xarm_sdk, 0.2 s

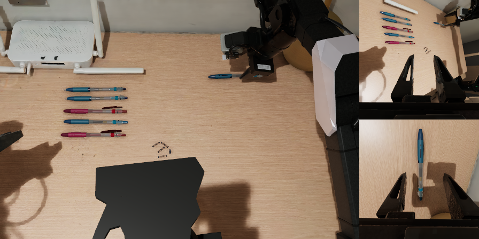R 500 -226 57, 18 32 -93, 98 -7 17, 54. L 299 234 217, 60 -65 -47, -25 -71 65, 30. Camera -11 7 851, 44 -8 -90, -13 -99 3
right.set_servo_cartesian([499.8, -225.9, 57.4, 169.5, -19.3, 89.4])
right.set_gripper_position(414)
left.set_servo_cartesian([298.7, 234.1, 217.0, 125.9, -36.1, 19.8])
left.set_gripper_position(228)

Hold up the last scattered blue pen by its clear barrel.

right.set_gripper_position(396)
left.set_servo_cartesian([298.6, 234.1, 217.0, 125.9, -36.2, 19.7])
left.set_gripper_position(231)
